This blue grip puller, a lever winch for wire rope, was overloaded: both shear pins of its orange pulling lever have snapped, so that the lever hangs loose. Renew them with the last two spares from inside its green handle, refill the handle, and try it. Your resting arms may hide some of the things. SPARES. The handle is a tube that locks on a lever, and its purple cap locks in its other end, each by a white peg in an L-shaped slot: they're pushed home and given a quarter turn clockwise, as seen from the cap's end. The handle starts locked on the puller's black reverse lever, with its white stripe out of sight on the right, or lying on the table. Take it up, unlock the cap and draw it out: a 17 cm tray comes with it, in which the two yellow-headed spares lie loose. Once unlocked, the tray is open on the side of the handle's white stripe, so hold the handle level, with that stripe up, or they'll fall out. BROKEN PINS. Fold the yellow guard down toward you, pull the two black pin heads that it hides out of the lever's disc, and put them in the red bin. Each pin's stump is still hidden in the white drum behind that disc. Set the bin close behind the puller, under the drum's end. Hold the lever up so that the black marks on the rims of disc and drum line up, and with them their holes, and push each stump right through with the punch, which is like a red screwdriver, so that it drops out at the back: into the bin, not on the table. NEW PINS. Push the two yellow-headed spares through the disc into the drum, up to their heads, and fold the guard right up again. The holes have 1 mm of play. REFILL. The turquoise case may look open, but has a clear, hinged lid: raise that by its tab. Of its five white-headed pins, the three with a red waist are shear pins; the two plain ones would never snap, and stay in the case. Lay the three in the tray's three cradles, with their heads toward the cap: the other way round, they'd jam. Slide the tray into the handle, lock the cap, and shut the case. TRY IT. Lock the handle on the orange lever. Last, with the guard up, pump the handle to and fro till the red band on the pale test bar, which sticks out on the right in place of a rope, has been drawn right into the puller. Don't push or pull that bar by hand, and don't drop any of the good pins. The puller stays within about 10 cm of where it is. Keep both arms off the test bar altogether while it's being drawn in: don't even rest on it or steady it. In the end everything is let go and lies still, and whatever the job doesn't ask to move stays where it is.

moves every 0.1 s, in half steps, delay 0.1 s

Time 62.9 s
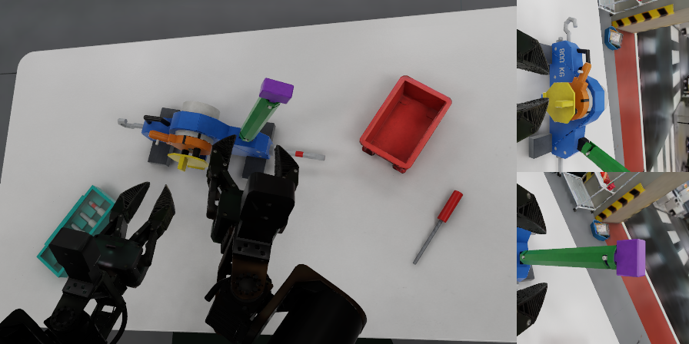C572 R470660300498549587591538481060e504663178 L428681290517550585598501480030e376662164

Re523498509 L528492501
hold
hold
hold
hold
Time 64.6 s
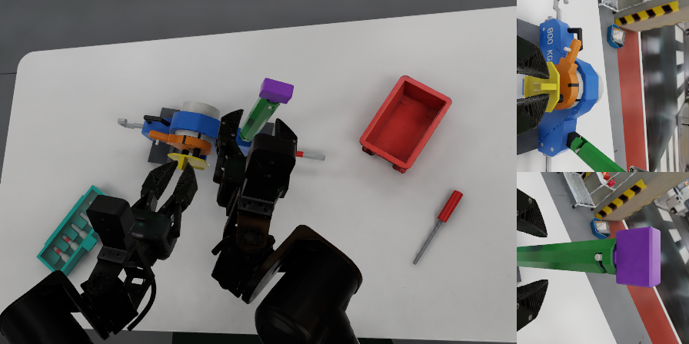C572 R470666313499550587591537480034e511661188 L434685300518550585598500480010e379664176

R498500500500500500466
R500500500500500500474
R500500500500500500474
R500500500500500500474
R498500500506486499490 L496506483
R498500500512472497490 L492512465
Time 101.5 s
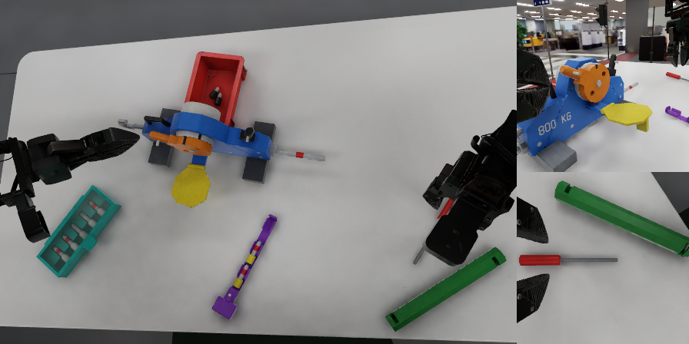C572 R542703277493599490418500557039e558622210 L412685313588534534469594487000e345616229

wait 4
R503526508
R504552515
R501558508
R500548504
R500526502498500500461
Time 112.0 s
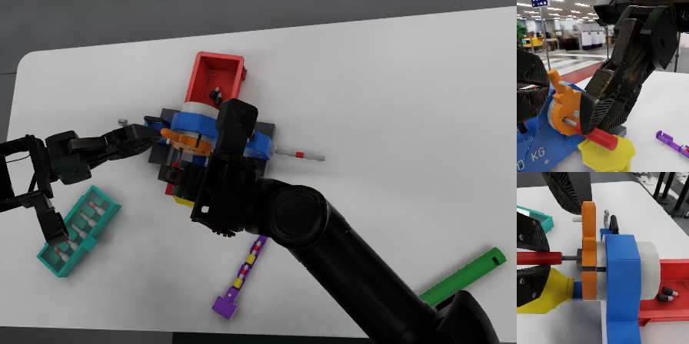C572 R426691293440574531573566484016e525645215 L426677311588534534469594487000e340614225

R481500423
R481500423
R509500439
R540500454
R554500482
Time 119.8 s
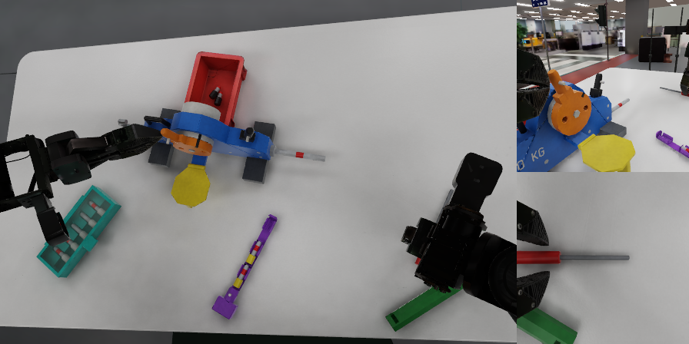C572 R534713265505599510589500455033e569621190 L426677311588534534469594487000e340614225

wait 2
R502476500
R500452500
R463430506508492497500
R427424508515482496500
R387450499512486497487
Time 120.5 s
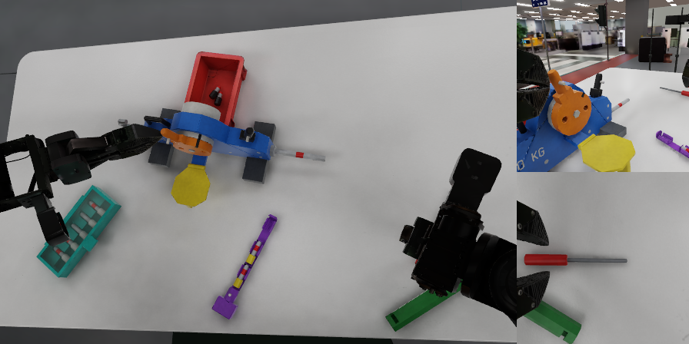C572 R528702265507599514592499460033e568622191 L426677311588534534469594487000e340614225

R376478496511498495487
R359498484508502499489
R357504479508504501495e447558536
R361506480508504499500e456514569
R363504482506502497500
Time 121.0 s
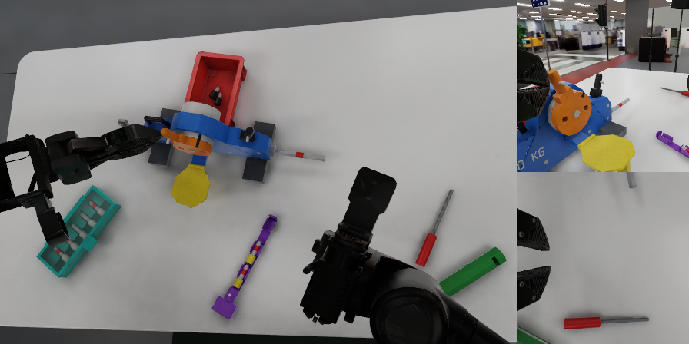C572 R497700263511597522590500456020e558629201 L426677311588534534469594487000e340614225

R367502483507500495500
R371502485509500495500
R373502485509500495500
R375504485509502493500e355446622
R410522492507500493500e380470577
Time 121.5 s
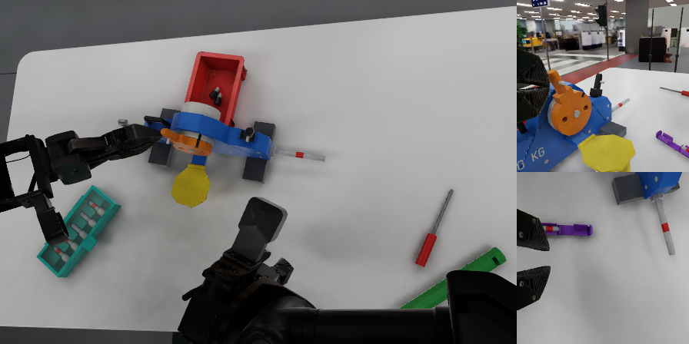C572 R463701259515595527587501451020e539622227 L426677311588534534469594487000e340614225

R446540498507498495500
R484532498
R493512495e487500505
hold
hold
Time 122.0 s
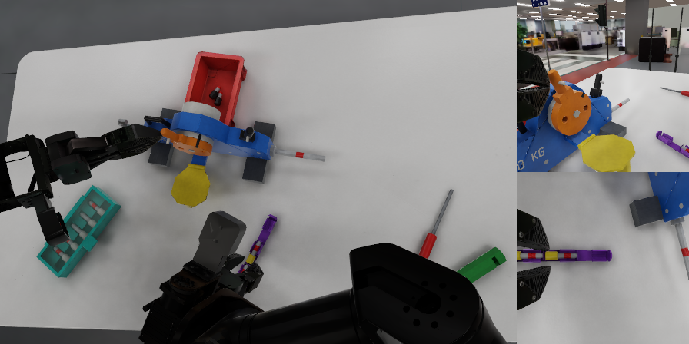C572 R457706259517594530587500451020e524621235 L426677311588534534469594487000e340614225

hold
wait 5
R500516504
R499532510
R503536506
R504530502e485490510
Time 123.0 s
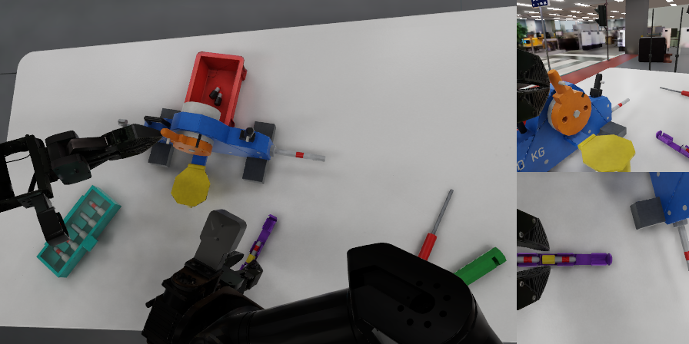C572 R456711260516594530587501451020e523621235 L426677311588534534469594487000e340614225

R502516500498500500480e486484513
R503502506500500498480
R504500504502500498486
R502500502500500500489
R504500502500500500489
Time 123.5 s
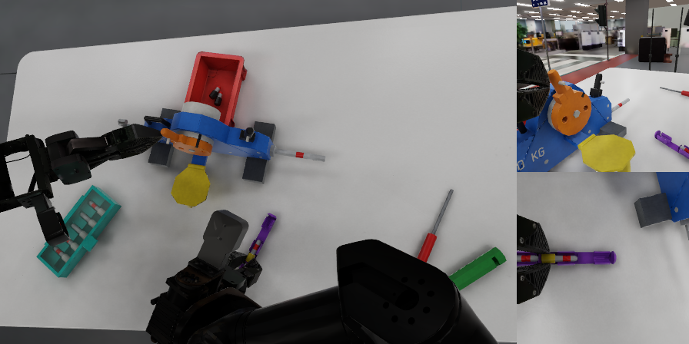C572 R456713260516594530587500452011e522620236 L426677311588534534469594487000e340614225

R504500502500500500489
R502478500
R502456500
R490412513504498504490
R483382524505494511490e522420523
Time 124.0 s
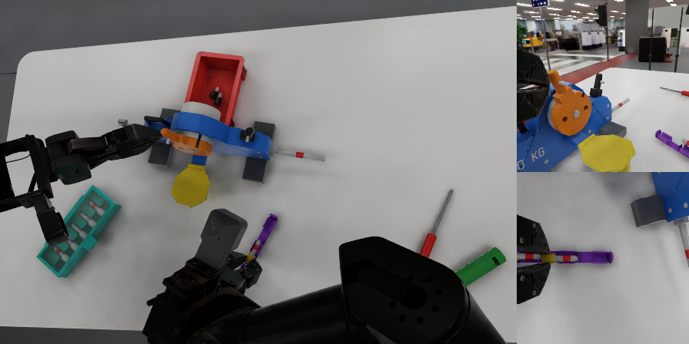C572 R457705260516594530588500452011e525616237 L426677311588534534469594487000e340614225

R450406563513480530490e543432509
R424442598521470545490
R429470607519470548490
R431476613517472546490
R464490605509486527490
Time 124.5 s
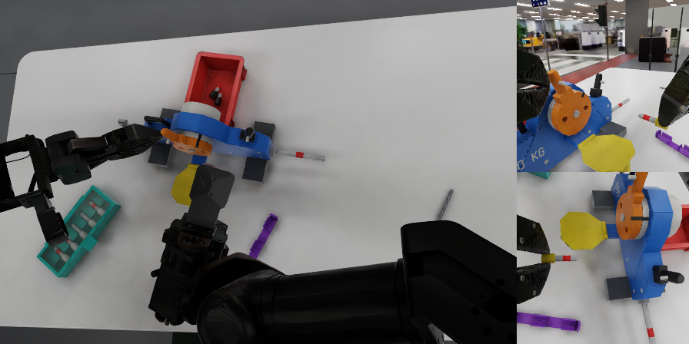C572 R439690281473587541590538478011e534607236 L426677311588534534469594487000e340614225

R489500595503496508490e490510503
R496500556e488512503
R496498520
R494500499
R494498499
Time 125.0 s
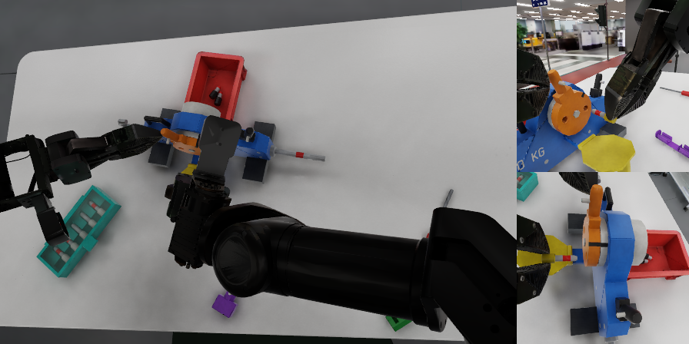C572 R438690293470586541589541480011e534608236 L426677311588534534469594487000e340614225

R496496502
hold
hold
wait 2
R501500506
R503500510
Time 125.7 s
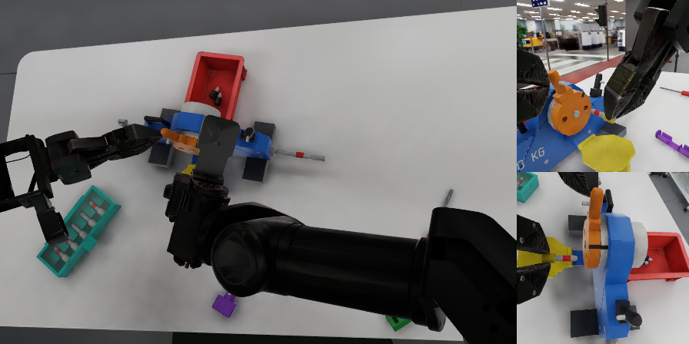C572 R437690293469586541589542480011e534608236 L426677311588534534469594487000e340614225

R502498514
R502498514
R502498516
R504498517
R504498517
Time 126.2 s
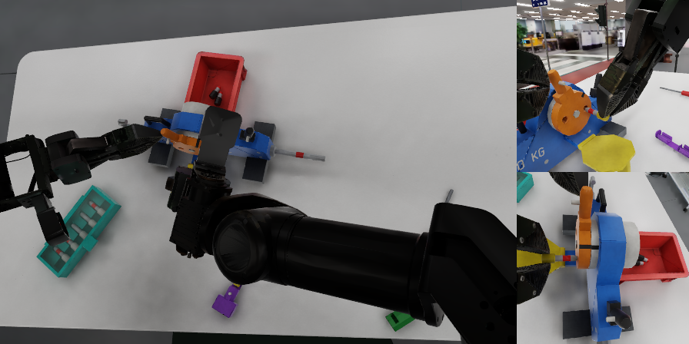C572 R438690297469586541589542480011e533607237 L426677311588534534469594487000e340614225

R504498515
R504500515
R504500517
R504498517
R504498517
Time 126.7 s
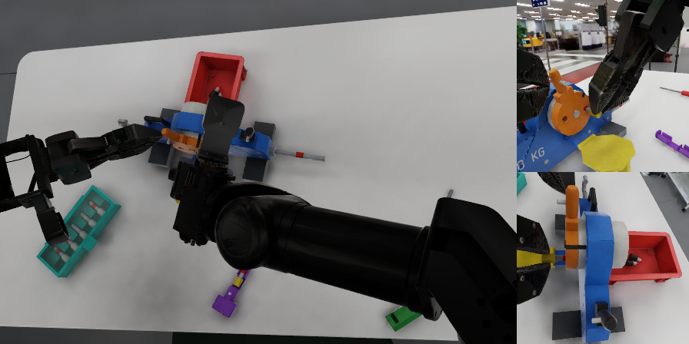C572 R439690300469586541589542480011e533607237 L426677311588534534469594487000e340614225

R502498514
R504500515
R504500517
R503498512
R503498508
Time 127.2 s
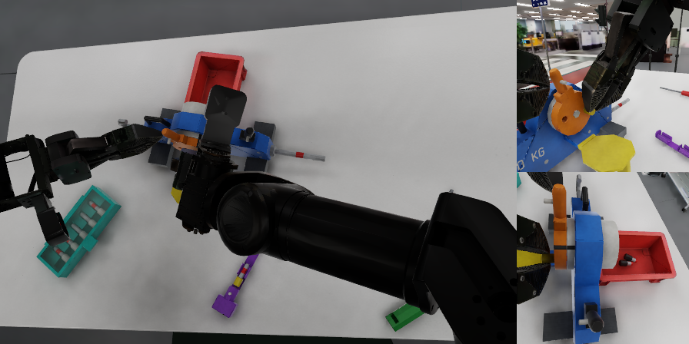C572 R439690303469586541589541480011e532606238 L426677311588534534469594487000e340614225

R500500500500500500490
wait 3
R500500500500500500514
R500500500500500500510
R500500500500500500508
hold
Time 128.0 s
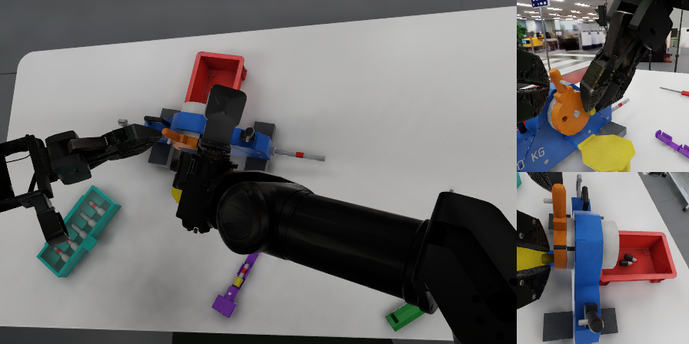C572 R439690303469586541589542480020e532606238 L426677311588534534469594487000e340614225

hold
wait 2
R496492481 L462496496496498500500
R492484461 L425494491492496499500
R496496411 L418500499470486495500
R503508373500500498500 L442508497449480488500
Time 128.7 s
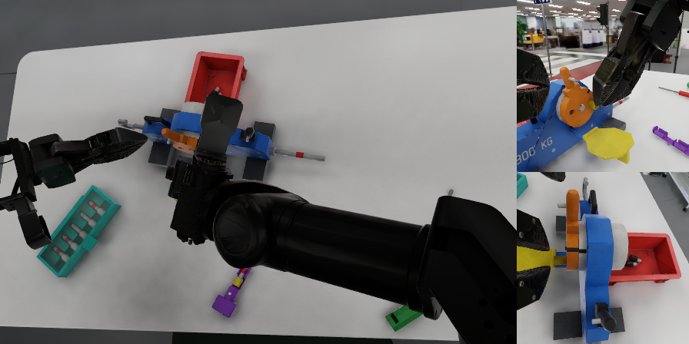C572 R438688296469585543588542480020e533608236 L416676310587535534472593476000e338613224

R516538347492508485500 L456514497443480487500
R526548348487516474500e488564482 L458520495441480487500
R531558355484522464500e450568496 L460522493441480487500
R535566357481530459500 L459524489441482487500
R530556383484524462500 L465522490451484490500
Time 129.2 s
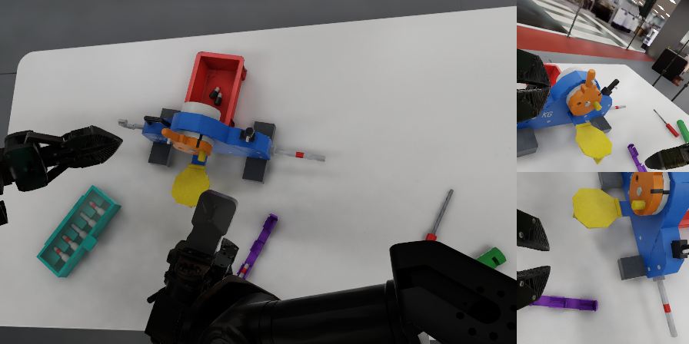C572 R447699261501593537590515459020e529617235 L406677309587540529492569428000e339615223

R525550404486520468500 L473520491461488491500
R517528454492512483500e434476527 L487510490478494495500e495510489
R507506491501500492500 L494510497494498499500
R504500502
hold
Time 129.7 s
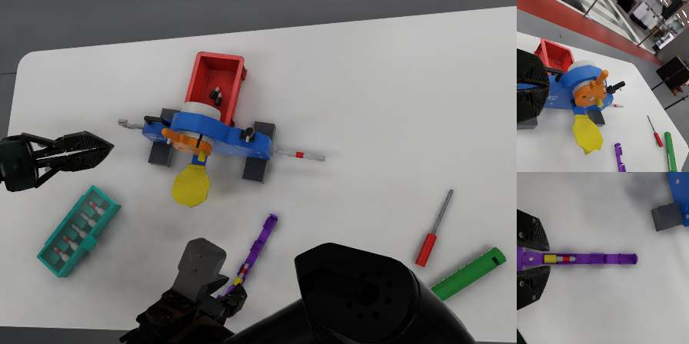C572 R450705249517594530587500451020e515618238 L403680308587542527499556417000e338616222

hold
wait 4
R504518504
R503536508500502500500
R506542503
R502534498e486498502
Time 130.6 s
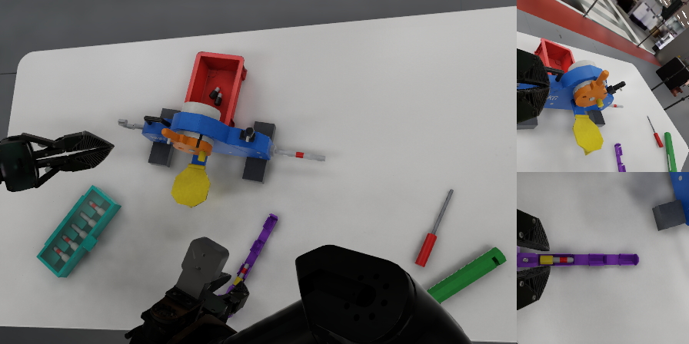C572 R451710251517594530587500450020e514620238 L403680308587542527499556417000e339617222

R498518496498500500480e487490507
R498502502500498500480
R500500500500500500486
R500500500500500500489
R500500500500500500489
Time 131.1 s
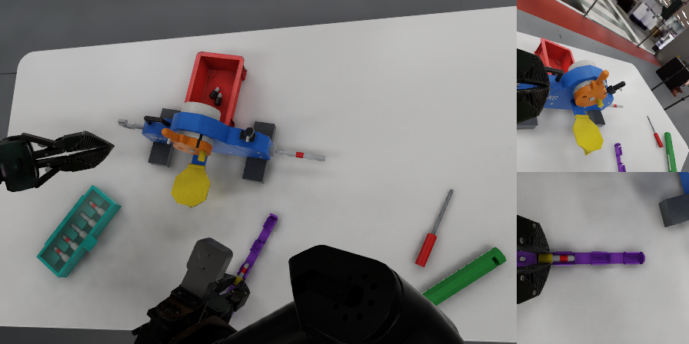C572 R451713251517594530587500450011e513618239 L403680308587542527499556417000e339617222

R498500500500500500489
R498478500
R500456500
R491414509502498504490
R486386518502496504490e509414527
R456410563505486513490e512422521
R430448603510476517490
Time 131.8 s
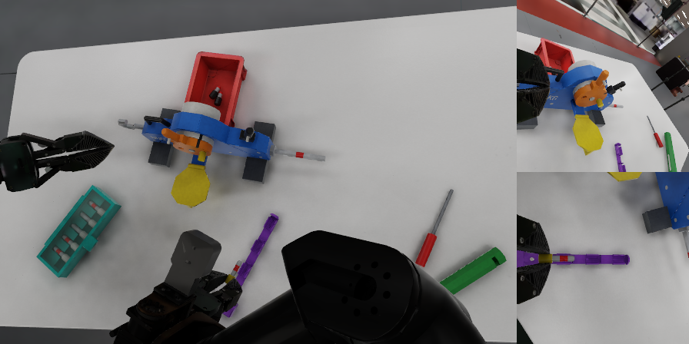C572 R447695255512594531590503456011e514608242 L403680308587542527499556417000e339617222

R432472619508478517490
R430476619508478519490
R433478623508480517490
R437482624506480515490
R459490608505488511490e482510500
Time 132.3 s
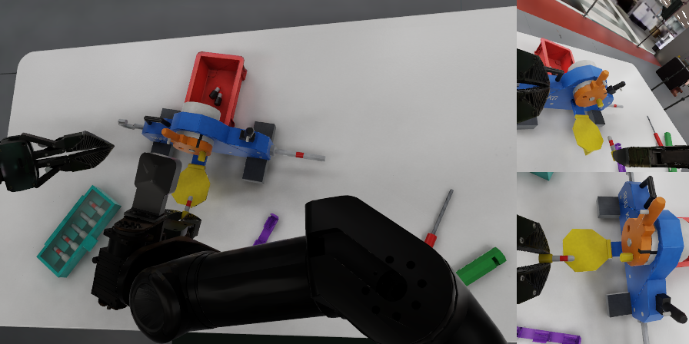C572 R429690283491593536596519478011e515602243 L403680308587542527499556417000e339617222

R485498593e482520498
R495506546
R494500515
R494500499
R496500500
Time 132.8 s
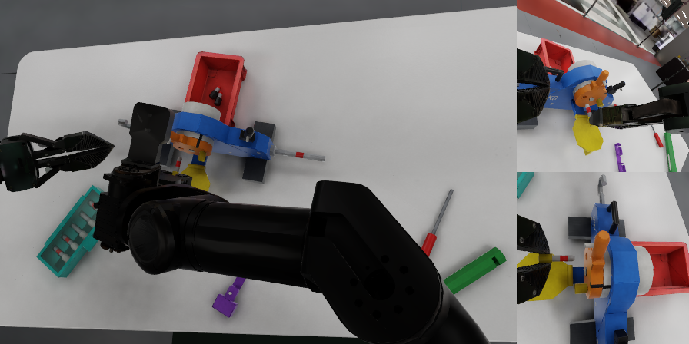C572 R427690295489592538595520478011e512604243 L403680308587542527499556417000e339617222

R496498500
R496498500
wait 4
R501500506
R503498510
R504498515
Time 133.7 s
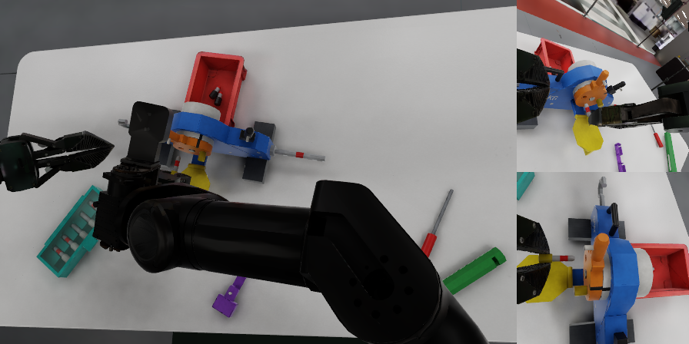C572 R427690296489592537595521479011e512604243 L403680308587542527499556417000e339617222

R504496517
R504496517
R504496517e500512498
R502498516e500514496
R506502515
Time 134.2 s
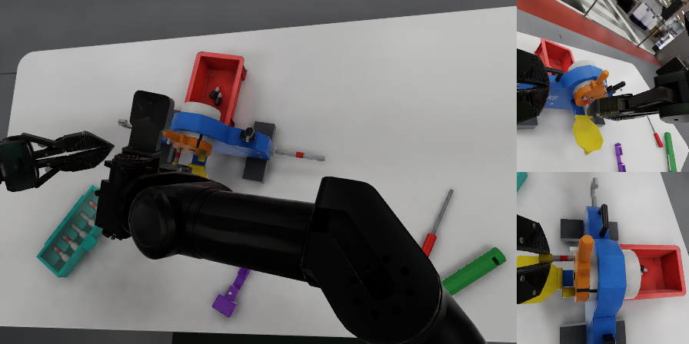C572 R428690299488592537596521479011e512604243 L403680308587542527499556417000e339617222

R508500517
R504498517
R504498517
R504498517
R504498517
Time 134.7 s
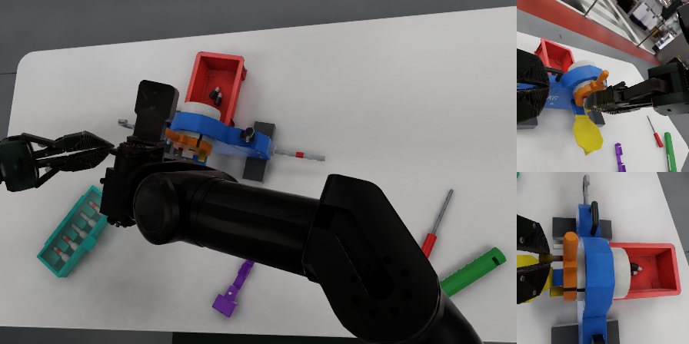C572 R429690303488592537595521479011e511605243 L403680308587542527499556417000e339617222

R504498517e498512498
R506498519e498514498
R504500515
R505498513
R503498508
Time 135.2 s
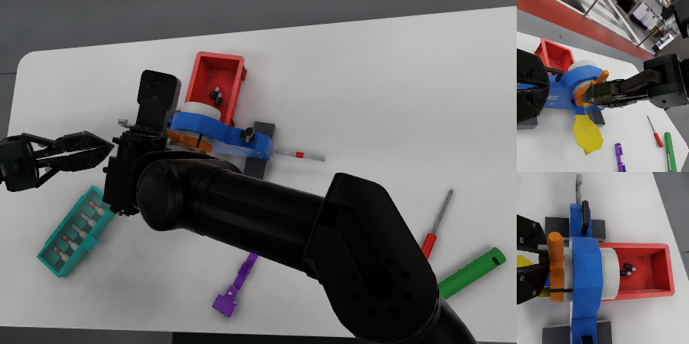C572 R429690306488592537596520479011e510606243 L403680308587542527499556417000e339617222

R500500500
R500500500500500500490
hold
hold
hold
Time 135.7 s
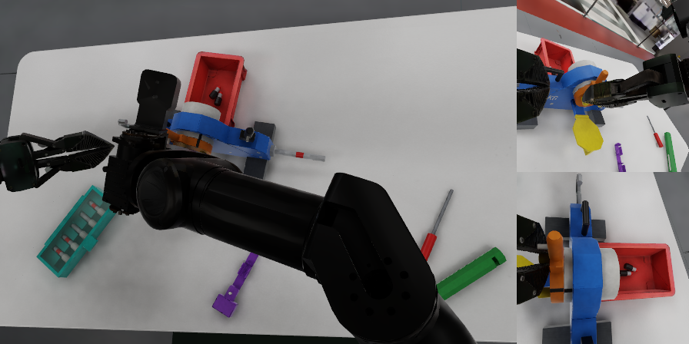C572 R429690306488592537596520479011e510606243 L403680308587542527499556417000e339617222

hold
R500500500500500500514
R500500500500500500510
R500500500500500500508
hold
hold
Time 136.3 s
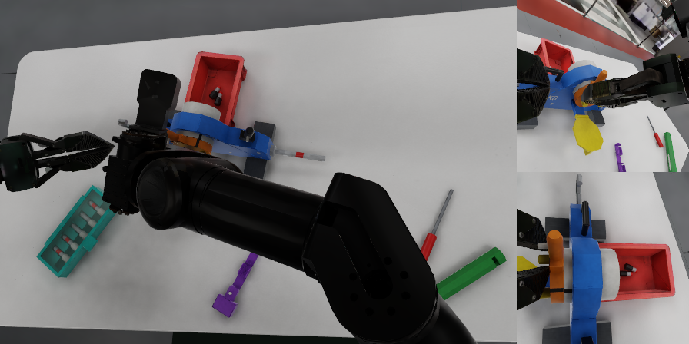C572 R429690306488592537596521479020e511606243 L403680308587542527499556417000e338616221

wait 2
R496492481
R492484461
R526480429 L506506483494482497526
R563478411 L512512465491464495526
R595490408498480496500e625504466 L520520432485454494522
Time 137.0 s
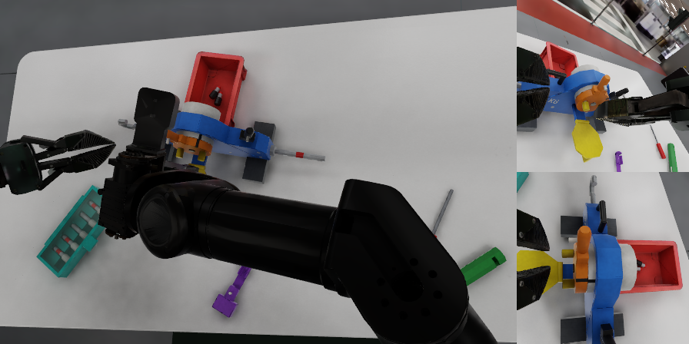C572 R435686294489592537595520478020e521605240 L403681307582542538512553416018e333613215

R603498411499460492500e628492454 L529522423481448490508
R610502438499448490526 L536524416479446488500
R602504457499440490526 L536524420479444488500
R608506470501440488520 L543526424480446486500
R608508470502440486508 L548530431480446482500
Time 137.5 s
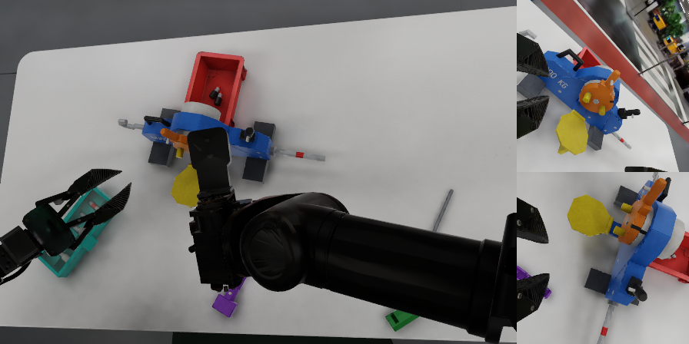C572 R460687278480594529596513526043e546599231 L409687292557543570560537429025e323608201

R608510468502440486500 L557534440478446477500
R608508470502440486500e549480461 L565536447479448475500
R608508470500442486500e545488459 L572536456479450473500
R598506469499442488500 L575538462479450471500e562602525
R600506469501440488500 L566530471485458474500e561596513
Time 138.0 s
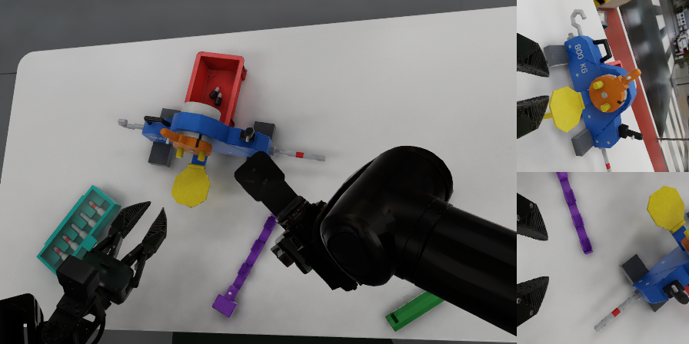C572 R486691269478596516567503574045e559592221 L423695282527547584593511464025e331621205

R601504465501438488500 L551526478486464478500
R597508463501442488500 L526518487491480489500
R562506473499464492500 L513504495
R564508469499464492500 L496500502
R582508467501446490500 L496500502
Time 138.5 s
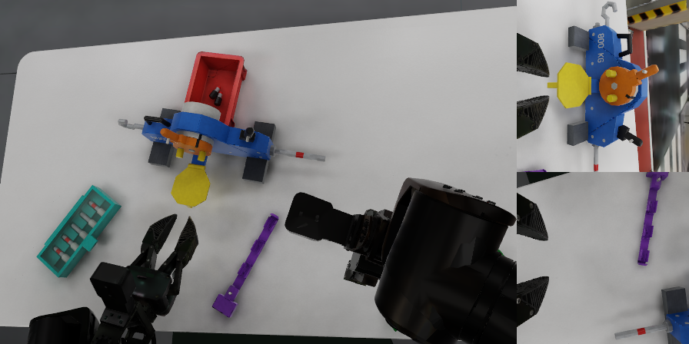C572 R507692263481598508526497596045e569588208 L429698279519550584598499479025e339633207

R606514454497440488500
R604514454497440488500e539510410
R606514458500440486500e533518409
R605520460499442488500
R607524460499442488500
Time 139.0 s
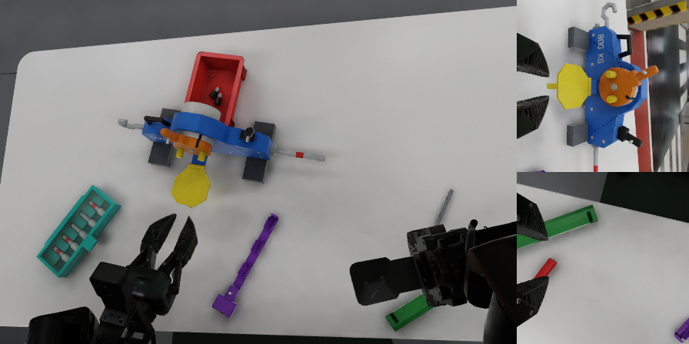C572 R532695253490600499468498595045e577589191 L429698279518550584598499479025e339633207

R582544473499460490500
R552560484499478494500
R521540490498490498500
R509516491
hold
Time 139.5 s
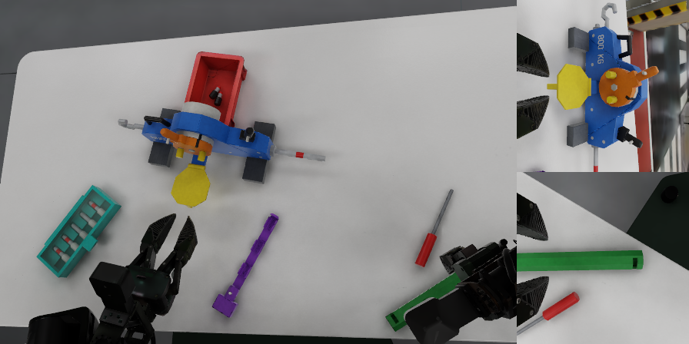C572 R544703249495600497449500586045e578590186 L429698279518550584598499479025e339633207

hold
L497470512506502499475
L493440521512502499475
L498448556516502498483
L503474581515500496500
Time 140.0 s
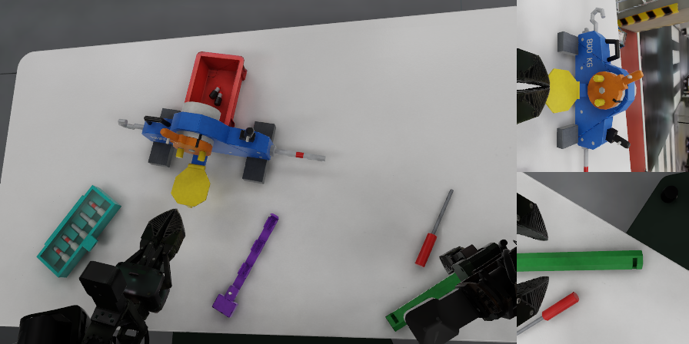C572 R544703249495600497449500586045e578590186 L428692284519545587598500478000e338631208

L502494591512500497500
L506500589512500497500
L504500567508500499500e521518510
L507498543e515514506
L507498525
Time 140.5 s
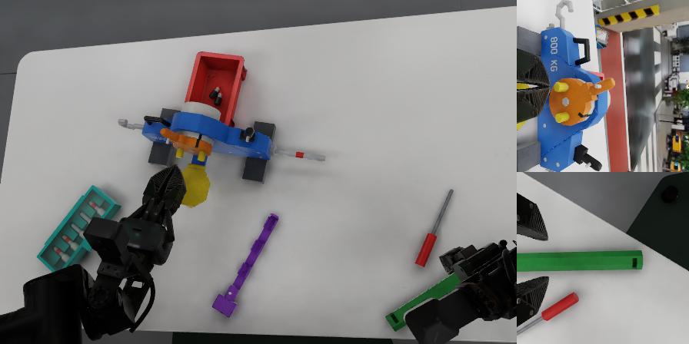C572 R544703249495600497449500586045e578590186 L428691302520538590598500479000e342633212

L508500517
L507496511
L505494505
L502490468500500500500
L498488431496500502500
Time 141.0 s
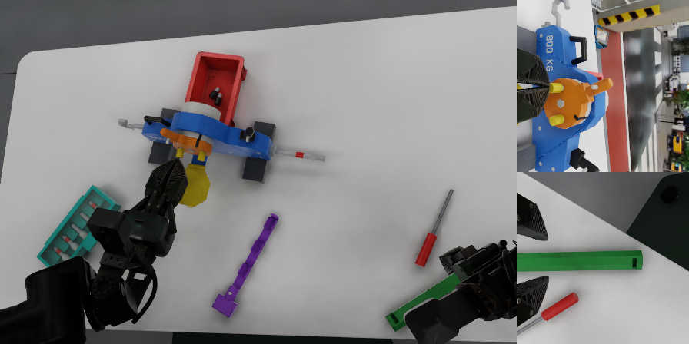C572 R544703249495600497449500586045e578590186 L428691302519538591598500480000e342634211

L499500385488502503526
L500504365484504502526
L510538400484504502522
L514570447486502502508
L514562498492502501500e523532491
